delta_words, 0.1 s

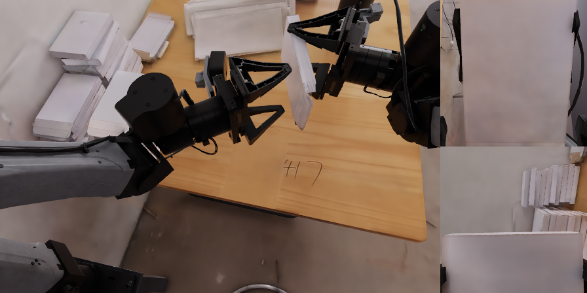R 89 321 336, -92 0 40, 2 100 5, 86. L 55 330 258, 94 -2 34, -2 -100 -3, 98. Camera 546, -9 88 46, 100 10 0

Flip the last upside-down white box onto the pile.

R right 0 tipaway 0 close 3 L right 2 up 3 tipaway 1 ccw 1 open 1
